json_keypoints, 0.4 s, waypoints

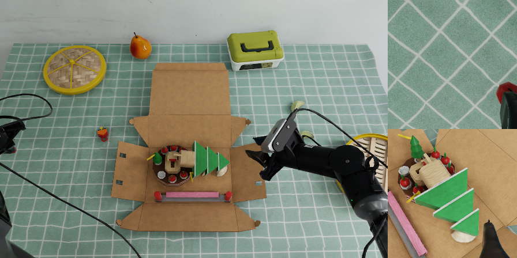R 301 -154 196, 46 64 -62, 81 -59 -1, 35. L 351 513 87, 15 13 -98, 67 -75 1, 3. Camera 0 -3 851, 47 0 -88, 0 -100 0
{"right": {"points": [245.8, -230.0, 270.7, 278.3, -137.4, 196.2, 323.1, -170.0, 195.9]}, "left": {"points": [332.6, 498.1, 204.9, 358.6, 504.9, 87.4, 343.6, 521.8, 87.2]}}

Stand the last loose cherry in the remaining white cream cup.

{"right": {"points": [245.7, -230.0, 271.0, 278.4, -137.7, 196.4, 323.0, -170.0, 196.2]}, "left": {"points": [326.6, 434.3, 218.1, 347.4, 435.5, 99.6, 335.5, 451.6, 99.3]}}
